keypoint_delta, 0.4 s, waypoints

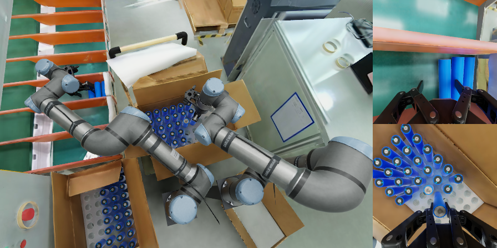R 156 882 381, -5 100 2, 47 1 88, 35. L -501 1032 565, 23 97 12, 93 -25 26, 88. Camera 1083, 11 93 35, 99 -11 0

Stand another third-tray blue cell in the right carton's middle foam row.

R492503505523501527491500465 L500500500496501499504499501
